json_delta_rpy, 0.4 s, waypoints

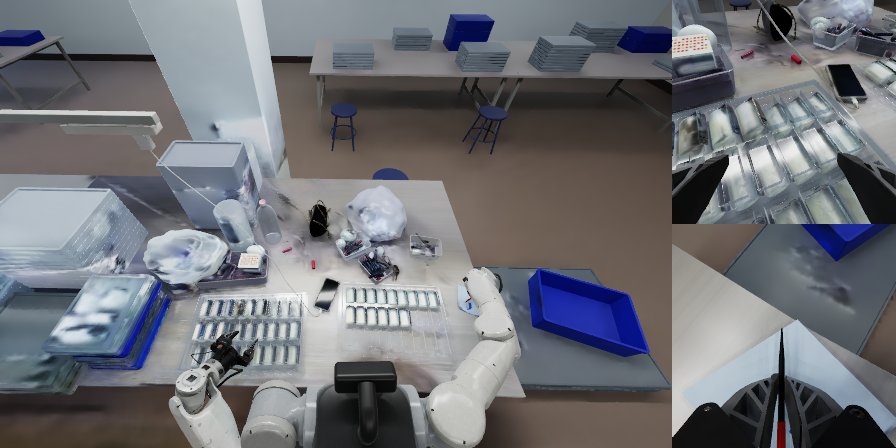R 502 -591 37, 23 -36 -91, -84 -53 0, 5. L 259 394 174, 76 -32 -56, -37 -93 2, 80. Camera -46 59 1202, 64 0 -76, 1 -100 0

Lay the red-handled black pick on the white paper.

{"right": {"position": {"x": -1.4, "y": 1.1, "z": -12.7}, "rotation": {"roll": 0.0, "pitch": 0.1, "yaw": 0.1}, "grip": 0.00}}
